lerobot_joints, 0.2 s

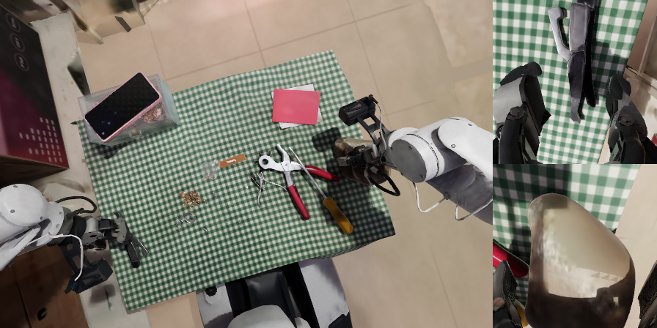R joints -50 -22 29 -99 -16 24 61, 342 -356 44, 9 2 -100, 13 -99 -1, 118. L joints -7 -57 55 -72 123 -15 58, 316 292 59, -45 -15 -88, -17 98 -8, 55. Camera 374 -71 683, 3 0 -100, -29 -96 -1
{"right_j1.pos": -49.9, "right_j2.pos": -22.2, "right_j3.pos": 28.6, "right_j4.pos": -99.4, "right_j5.pos": -16.3, "right_j6.pos": 23.8, "right_j7.pos": 61.5, "right_grip.pos": 98, "left_j1.pos": -7.4, "left_j2.pos": -56.6, "left_j3.pos": 55.1, "left_j4.pos": -71.9, "left_j5.pos": 122.9, "left_j6.pos": -15.3, "left_j7.pos": 57.7, "left_grip.pos": 46}

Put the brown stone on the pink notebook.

{"right_j1.pos": -50.1, "right_j2.pos": -22.8, "right_j3.pos": 28.4, "right_j4.pos": -98.6, "right_j5.pos": -16.6, "right_j6.pos": 23.4, "right_j7.pos": 60.9, "right_grip.pos": 99, "left_j1.pos": -7.4, "left_j2.pos": -56.6, "left_j3.pos": 55.1, "left_j4.pos": -71.9, "left_j5.pos": 122.9, "left_j6.pos": -15.3, "left_j7.pos": 57.7, "left_grip.pos": 46}
